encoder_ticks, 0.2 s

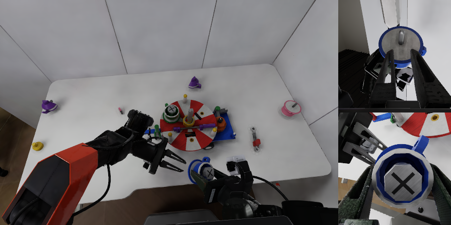R joints 78 82 -47 4 -39 62, 170 -43 181, 72 44 -54, 19 -87 -47, 56. L joints -32 110 -63 15 -75 -115, 200 19 165, -43 -88 -22, 89 -45 4, 18. Camera 73 61 688, 51 -5 -86, -9 -100 0
2941,2986,1514,2089,1605,2751,56,1684,3296,1333,2214,1194,742,18

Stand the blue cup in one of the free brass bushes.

2949,2972,1503,2114,1600,2756,42,1699,3287,1348,2200,1192,763,18
